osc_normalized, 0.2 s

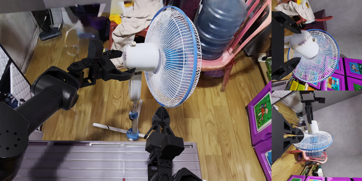R 499 -106 273, 99 -9 -10, -11 -97 -22, 0. L 727 -3 268, 52 -81 -27, -84 -54 0, 94. Camera 163 -8 902, 56 -2 -83, 0 -100 2

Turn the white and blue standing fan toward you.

[0.018, -0.076, -0.009, -0.007, -0.011, 0.083, 1.00, -0.008, -0.001, 0.001, 0.000, 0.000, 0.000, -1.00]
